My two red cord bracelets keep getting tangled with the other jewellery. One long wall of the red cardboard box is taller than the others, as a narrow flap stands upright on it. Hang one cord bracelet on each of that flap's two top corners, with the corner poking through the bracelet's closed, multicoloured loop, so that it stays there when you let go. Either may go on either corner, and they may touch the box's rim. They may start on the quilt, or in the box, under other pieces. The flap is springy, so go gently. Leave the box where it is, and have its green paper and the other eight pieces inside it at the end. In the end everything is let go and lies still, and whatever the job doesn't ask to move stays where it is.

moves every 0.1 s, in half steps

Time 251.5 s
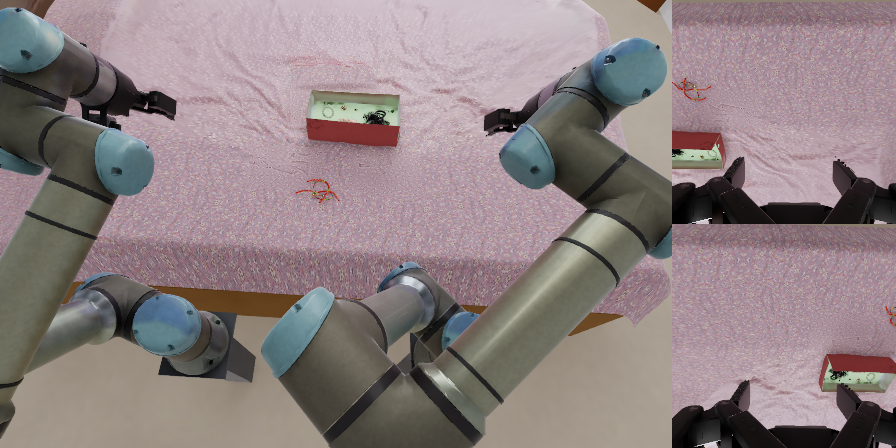C563 R589652380501588547400500503087 L410652389504589546400501507088

L500500500499460479460
L500500500496422460460
L500500500497430464460
L500500500498470485460
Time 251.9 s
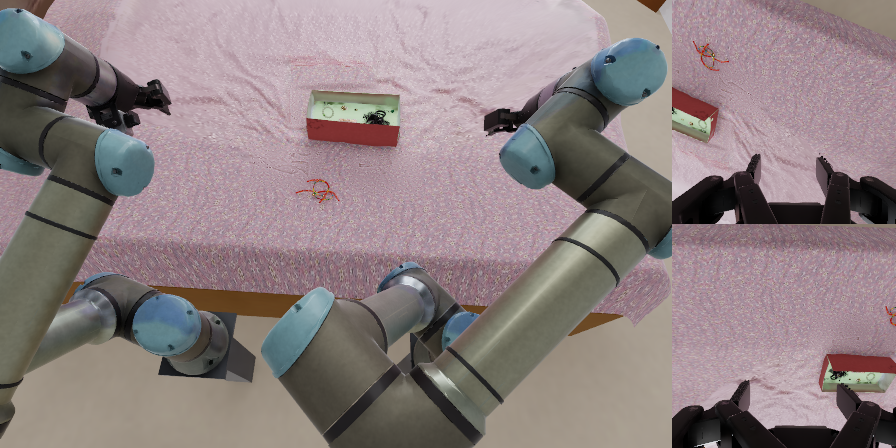C563 R589652380501588547400500503087 L410652389504589546405518473053

L500498500500500500460
L500500500500500500472
L500500500500500500484
hold
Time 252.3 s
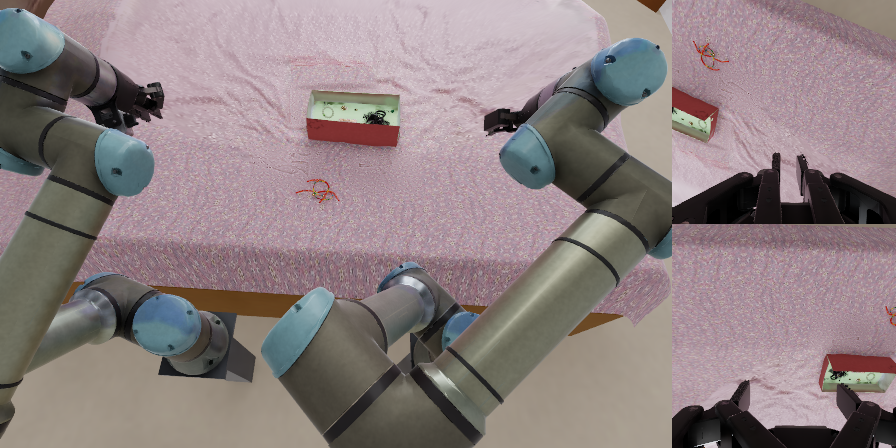C563 R589652380501588547400500503087 L410652389504589546405518473019

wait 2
L508504508
L532520527495498497500
L568544555487494493500
L606574577480490489500
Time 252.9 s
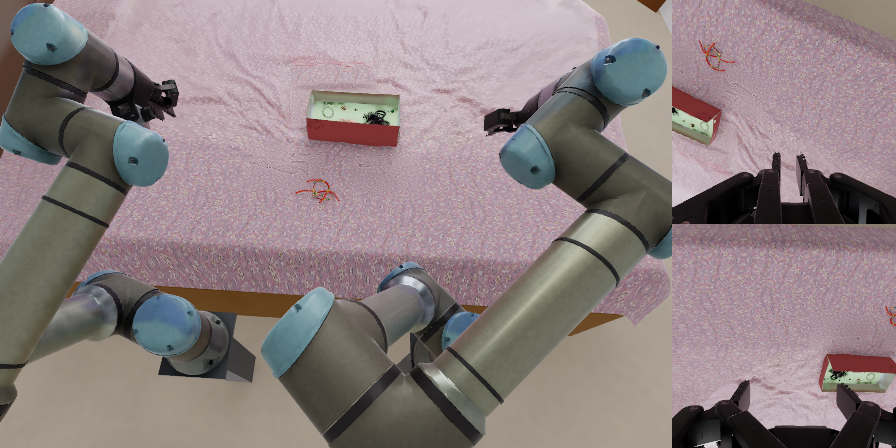C563 R589652380501588547400500503087 L417657395505591542406519470018

L639598592476488490500
L668626594472486489500
L689652583469482492500
L700674565469480494500
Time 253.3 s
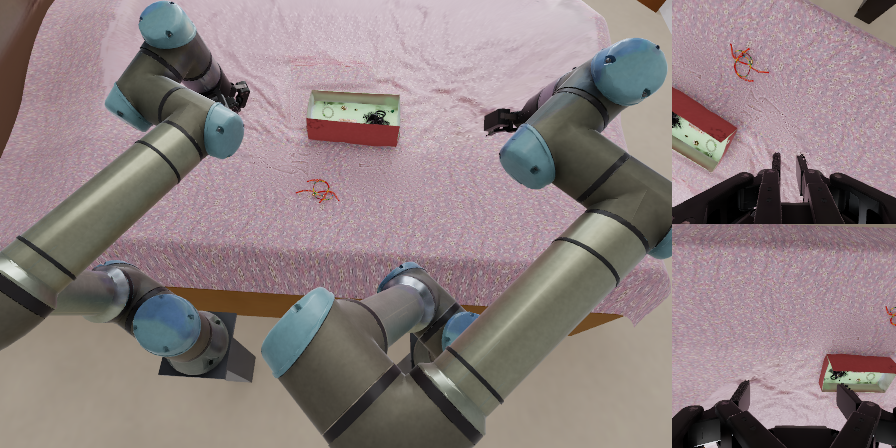C563 R589652380501588547400500503087 L447680411508596526411518458018

L702688541469480500500
L694696518468480502500
L677694495472480505500
L651682477476480506500
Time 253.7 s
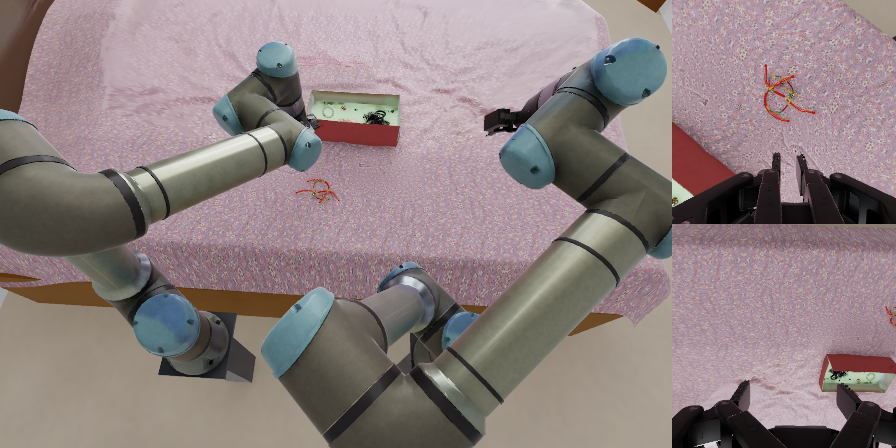C563 R589652380501588547400500503087 L481715414504600508417508445018

L622658468481482508500
L589624469486486507500
L553578479491492504500
L523534490
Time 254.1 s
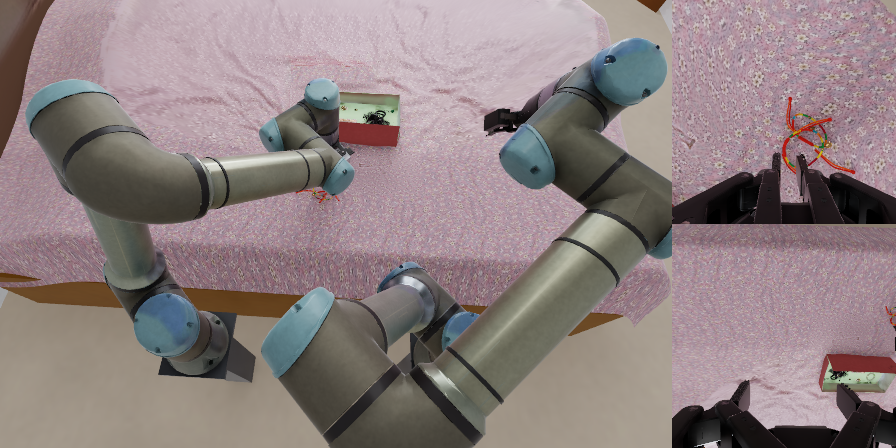C563 R589652380501588547400500503087 L496735409500600500421500438018

L507508498
hold
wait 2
L501514502
L503540505500502500500
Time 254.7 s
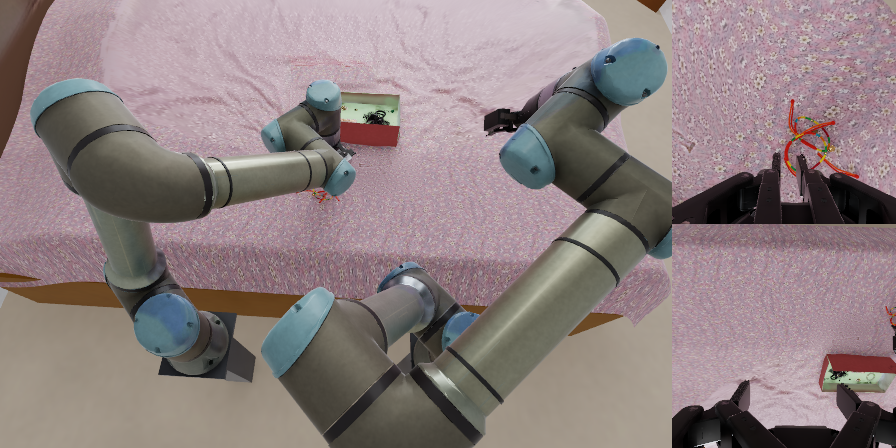C563 R589652380501588547400500503087 L496737409500600500421500438018

L501552504
L498538501
L496512499
L498502499
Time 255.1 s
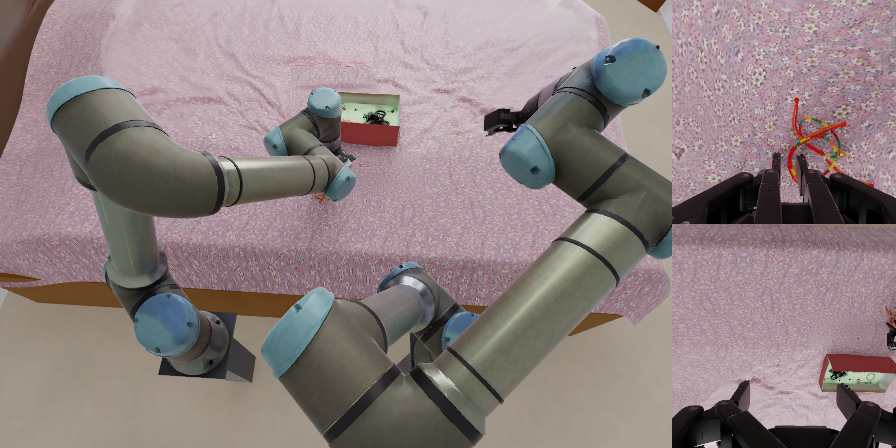C563 R589652380501588547400500503087 L497742409500600500421500439018

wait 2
L498502499500502500500
L498504499
L498506499500504500500
L500506500
L500506500
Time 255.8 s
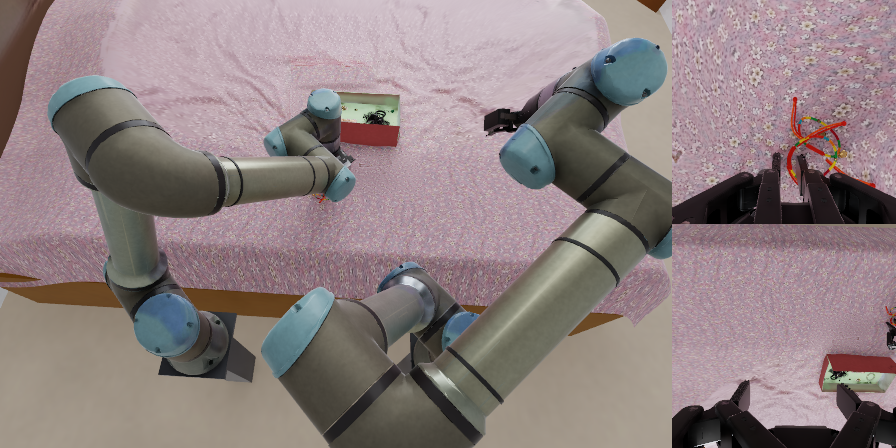C563 R589652380501588547400500503087 L496743409500600500420500440018

L501504498
L501504498
L501504498500502500500
hold
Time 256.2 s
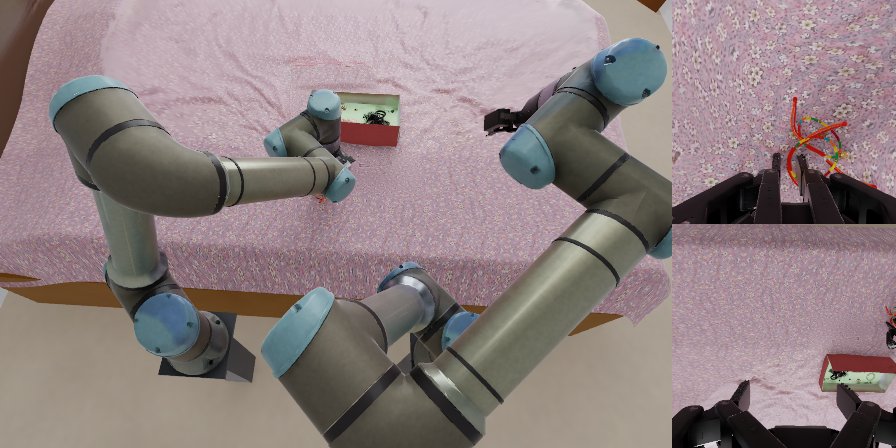C563 R589652380501588547400500503087 L496744409500600500420500441018

L500504500
hold
L500504500
L501504498
L501504498
L500504500
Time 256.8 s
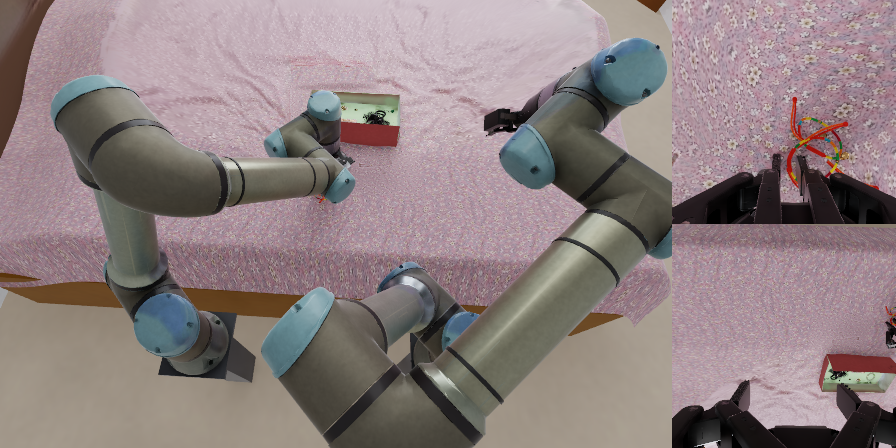C563 R589652380501588547400500503087 L496744409500600500419500441018

L500504500
L500504500
hold
L500500500
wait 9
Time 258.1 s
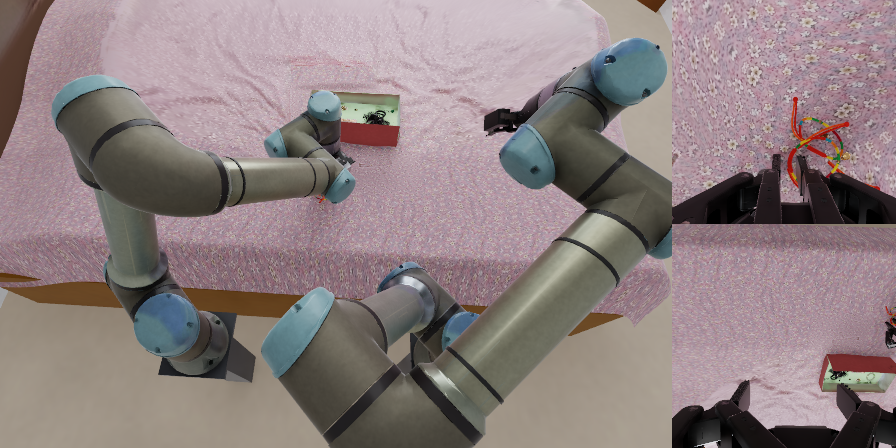C563 R589652380501588547400500503087 L497744409500600500419500441018

L500500500500500500482
L500500500500500500482
L500500500500500500483
L500500500500500500493
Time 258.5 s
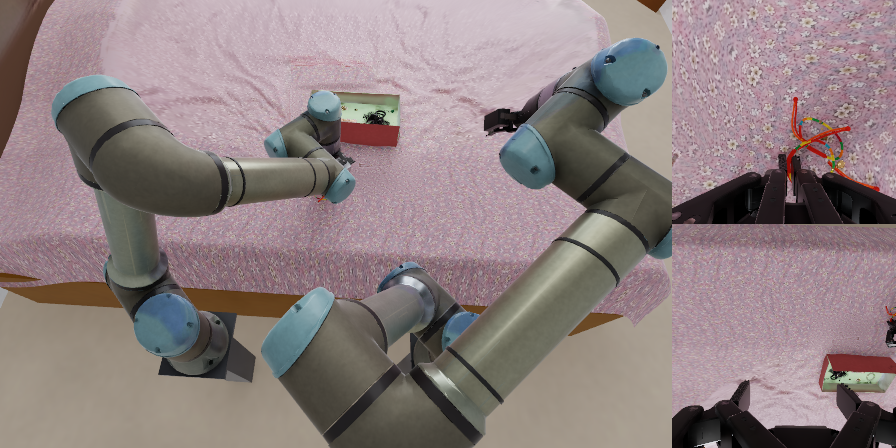C563 R589652380501588547400500503087 L497744409500600500419500441007

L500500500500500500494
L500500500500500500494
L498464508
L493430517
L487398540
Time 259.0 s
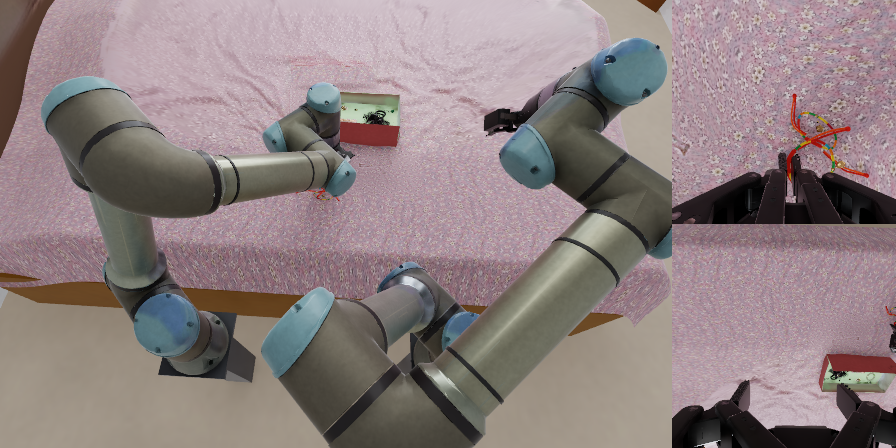C563 R589652380501588547400500503087 L496737411500600500419500441007

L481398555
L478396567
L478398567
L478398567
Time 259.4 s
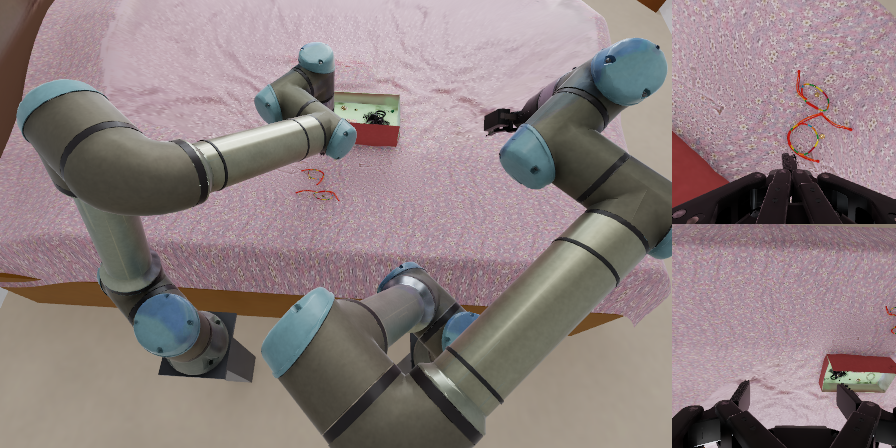C563 R589652380501588547400500503087 L492720422500600500419500441000

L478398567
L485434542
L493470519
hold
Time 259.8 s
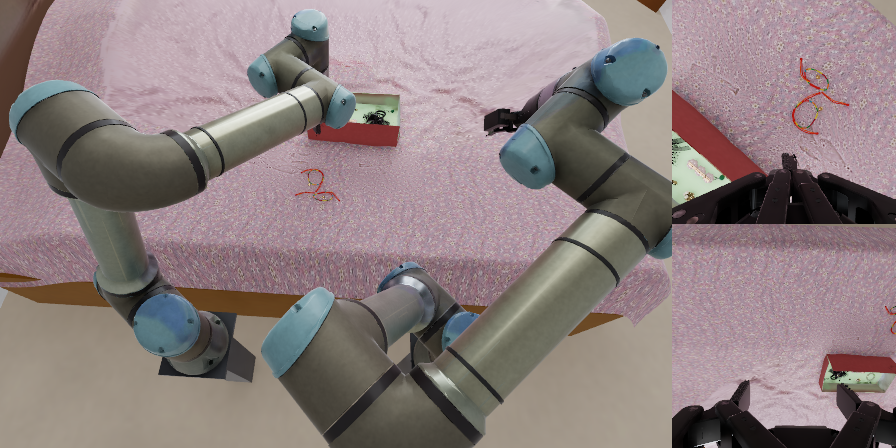C563 R589652380501588547400500503087 L489709429500600500419500441000

hold
hold
L502498501500500500518
L502498501500500500518
L502498501500500500518
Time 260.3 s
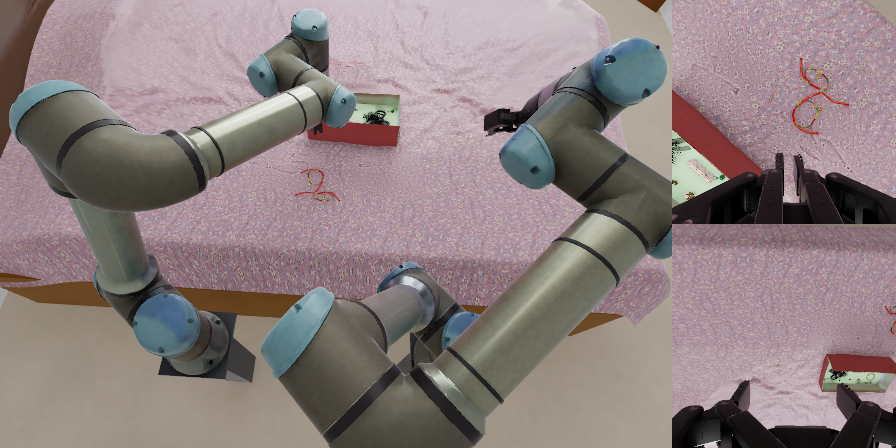C563 R589652380501588547400500503087 L489709429500600500419500441016

L500500500500500500506
hold
hold
L507536489
L518614463
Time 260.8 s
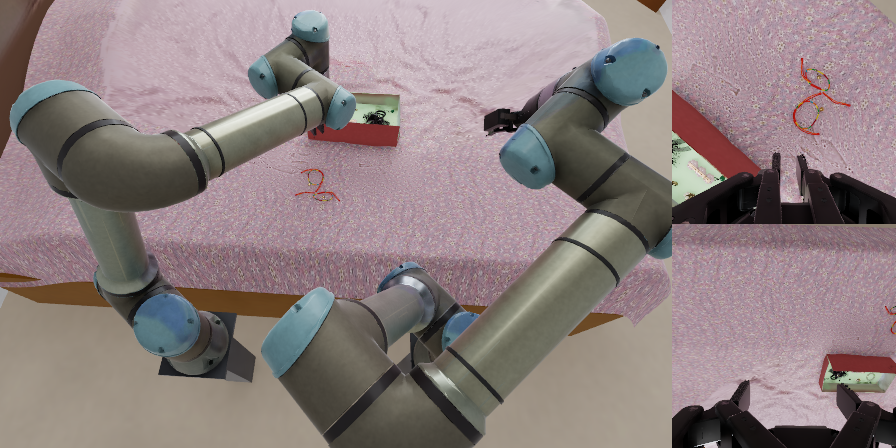C563 R589652380501588547400500503087 L490712428501600500419500441019

L522684433
L512670431
L502592459
L499526487
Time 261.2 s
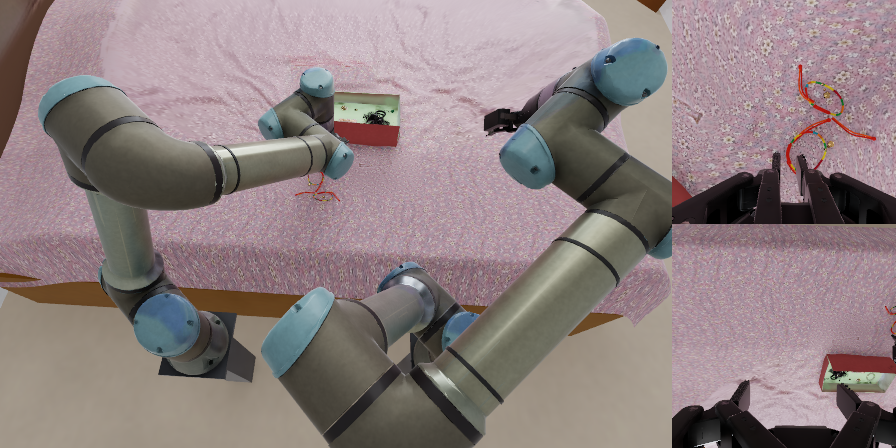C563 R589652380501588547400500503087 L492736419500600500419500441019

hold
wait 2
L500512500
L500534500
L500542500
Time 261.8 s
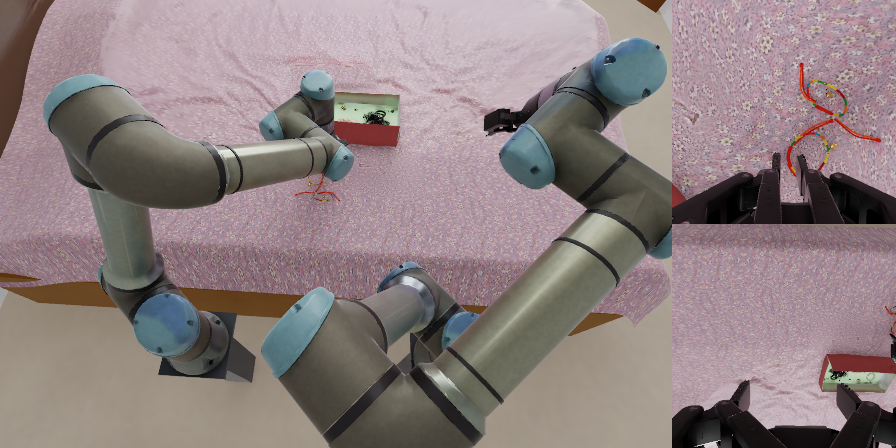C563 R589652380501588547400500503087 L492740419500600500419500441019

L498530499
L500508500
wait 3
L500502500
L500504500
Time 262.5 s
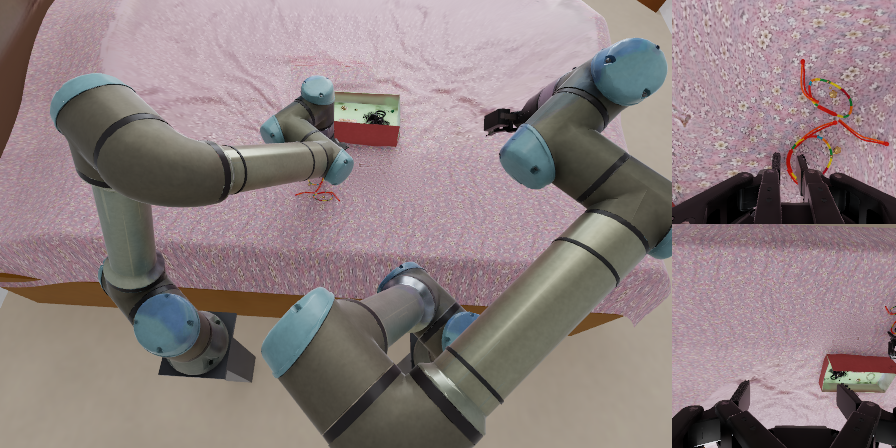C563 R589652380501588547400500503087 L492742419500600500419500441019

L500506500
L498506499
L498506499
L498504499
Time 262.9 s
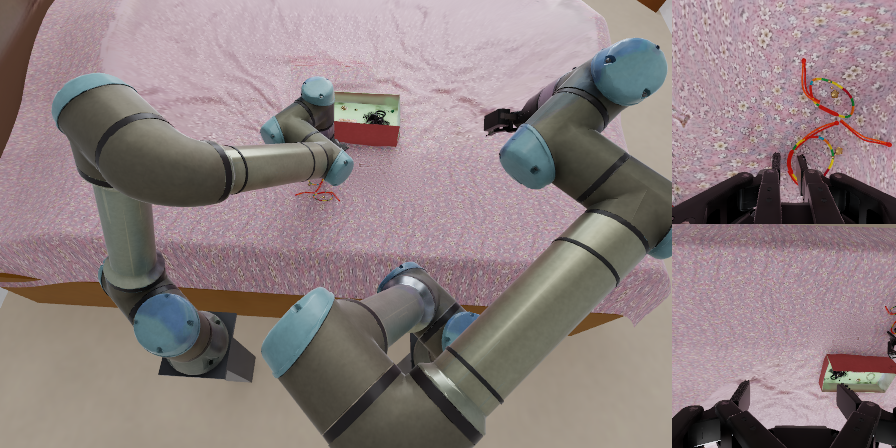C563 R589652380501588547400500503087 L493743419500600500419500441019

L500504500
L500504500
L500506500
L500504500
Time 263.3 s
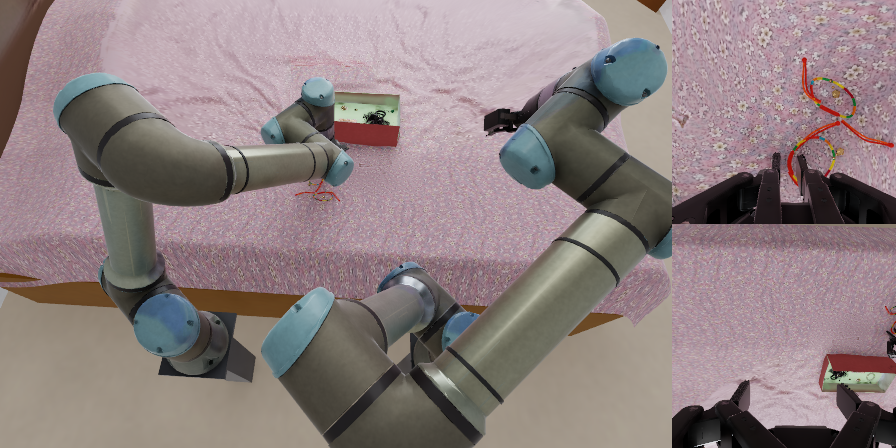C563 R589652380501588547400500503087 L493744419500600500419500441019

L498504499
L499504498
L498504499
L498504499
L498504499
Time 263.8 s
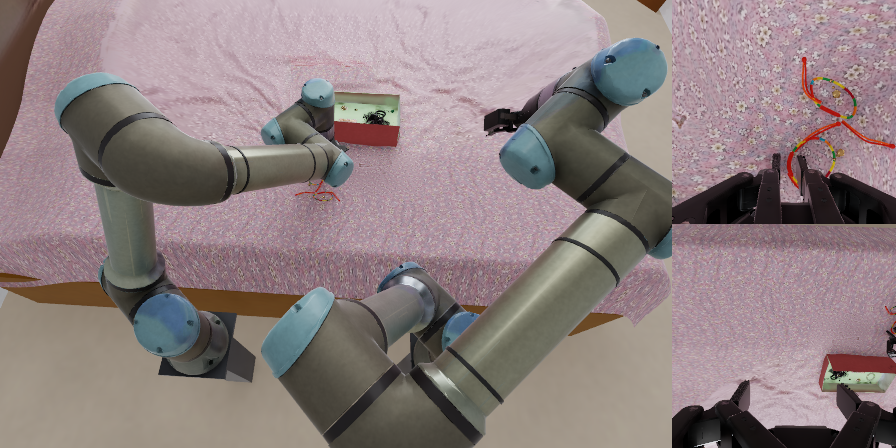C563 R589652380501588547400500503087 L493744419500600500419500441019

hold
L500504500
L500504500
L500504500
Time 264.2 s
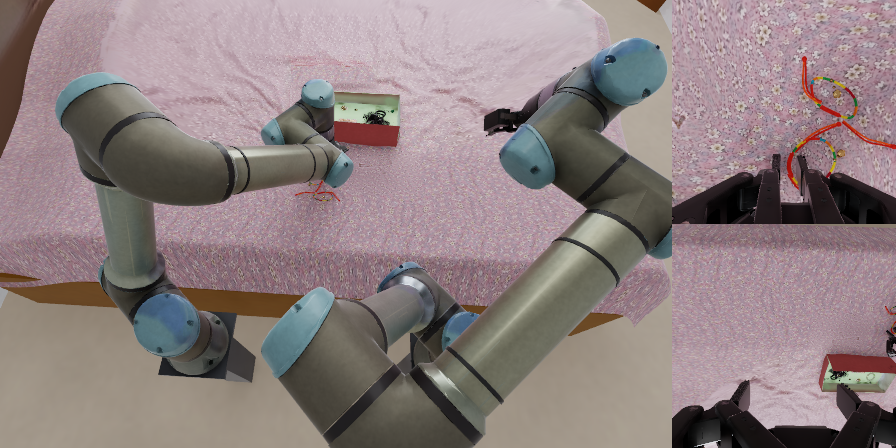C563 R589652380501588547400500503087 L493745419500600500419500441019

L500504500
L500500500
hold
L498498499
L500496500
L500494500
L502494501
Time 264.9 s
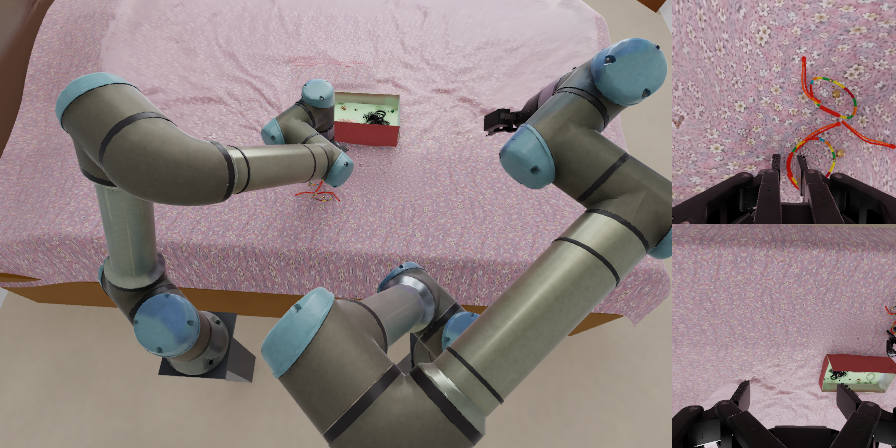C563 R589652380501588547400500503087 L492745419500600499419500441019

L501496502
L501496502
L501496502
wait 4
L500502500
L500504500
L500504500
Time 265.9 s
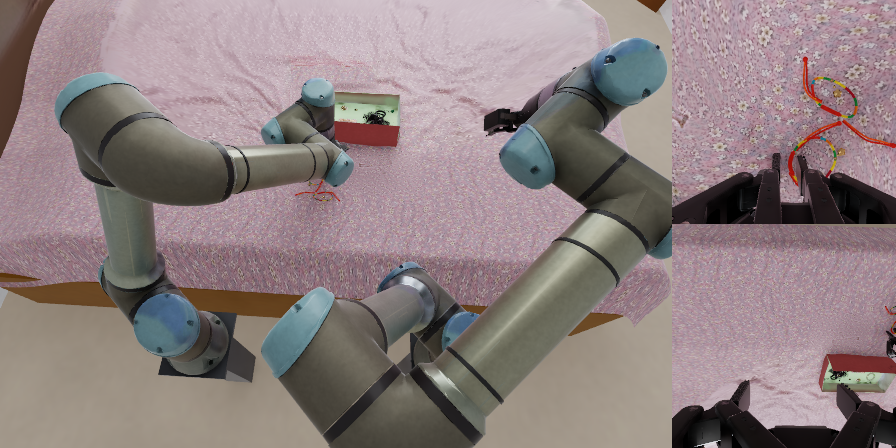C563 R589652380501588547400500503087 L493744419500600500419500441019

L501504498
L499504498
L499504498
L499504498
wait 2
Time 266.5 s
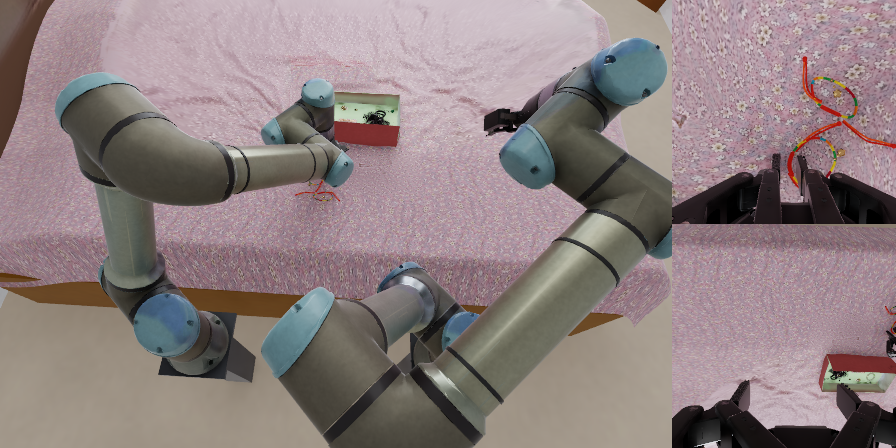C563 R589652380501588547400500503087 L493745419500600500419500441019

hold
hold
hold
L500502500
hold
L500504500
L500504500
L500504500
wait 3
L498502499
hold
hold
L500500500
hold
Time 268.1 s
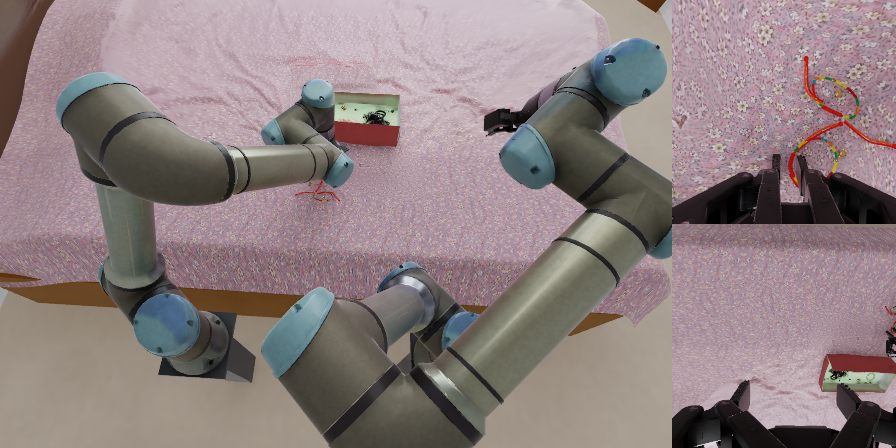C563 R589652380501588547400500503087 L493745419500600500419500441019

L500498500
hold
hold
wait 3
L502498501501500498482
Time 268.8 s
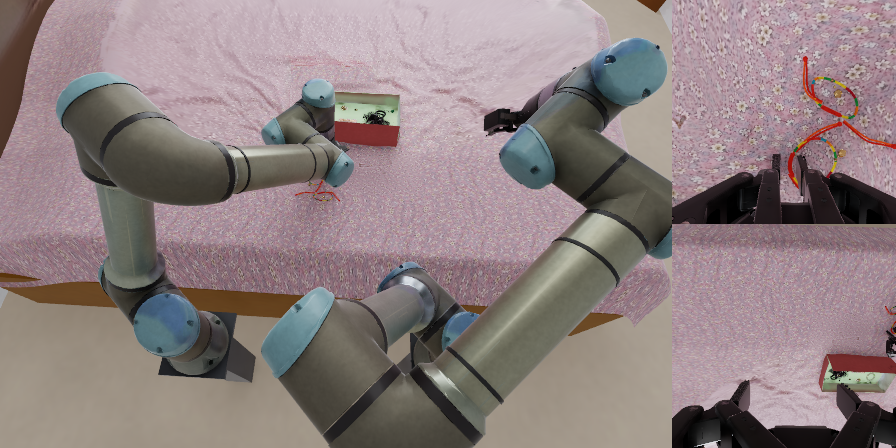C563 R589652380501588547400500503087 L493745419500600500419500441018

L502498501501500498482
L502500501500500500482
L498500499500500500495
L498500499500500500495
